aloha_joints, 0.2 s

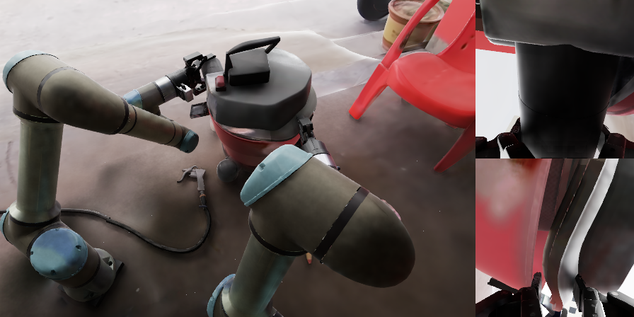R joints 70 -74 137 -229 -43 68, 580 -161 290, 87 47 -16, 3 26 96, 38. L joints 77 -55 110 -237 -109 -97, 708 185 315, 85 -53 2, -4 -11 -99, 74. Camera -73 -208 975, 55 21 -81, 36 -93 0
[1.344, -0.963, 1.923, -4.134, -1.901, -1.685, 0.84, 1.223, -1.285, 2.383, -4.005, -0.748, 1.186, 0.43]

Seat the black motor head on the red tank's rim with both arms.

[1.348, -0.962, 1.919, -4.131, -1.907, -1.686, 0.38, 1.217, -1.284, 2.387, -4.003, -0.741, 1.183, 0.43]
